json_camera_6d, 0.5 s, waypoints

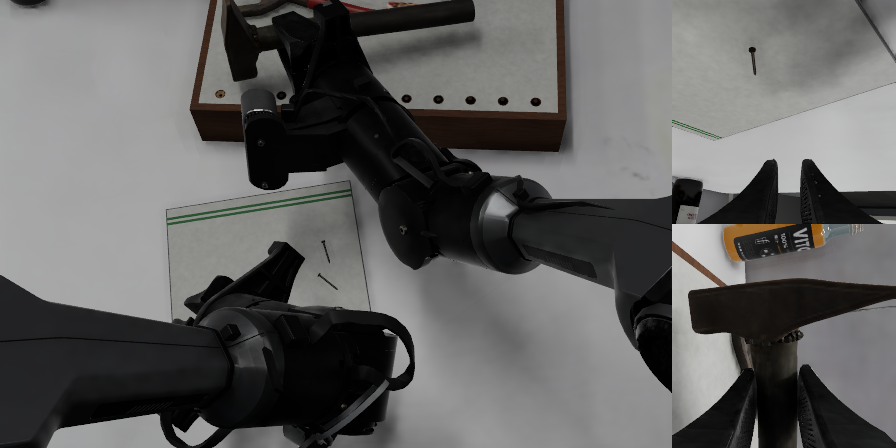R -36 -150 747, -48 -65 59, -1 -67 -74, 21. L -106 74 697, -50 -3 86, -55 79 -29, 11. Camera 707, -9 -45 -89
{"right": {"position": [-0.036, -0.150, 0.747], "rotation": [-0.878, 0.359, -0.317, -0.006, -0.670, -0.742], "gripper": 0.021}, "left": {"position": [-0.106, 0.074, 0.697], "rotation": [0.669, 0.617, 0.413, -0.546, 0.786, -0.290], "gripper": 0.011}}

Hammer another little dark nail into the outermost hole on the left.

{"right": {"position": [-0.035, -0.149, 0.747], "rotation": [-0.878, 0.358, -0.316, -0.006, -0.670, -0.742], "gripper": 0.000}, "left": {"position": [-0.079, 0.078, 0.711], "rotation": [0.646, 0.647, 0.405, -0.580, 0.761, -0.291], "gripper": 0.012}}
